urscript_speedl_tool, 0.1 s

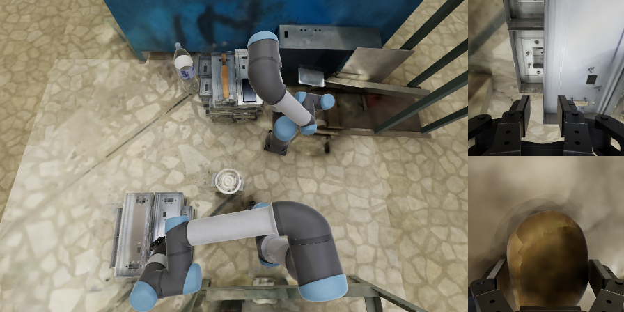R 416 1138 658, -21 91 35, -77 -38 52, 69. L -259 896 -78, -1 87 50, -100 0 -2, 26. Camera 1173, 0 96 29, 100 0 0

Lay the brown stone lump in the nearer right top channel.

speedl(in_tool([0.008, 0.005, 0.011, 0.00, 0.00, 0.00]), a=5) # right
rq_move(166) # right
speedl(in_tool([0.000, 0.000, 0.000, 0.00, 0.00, 0.00]), a=5) # left
rq_move(177) # left
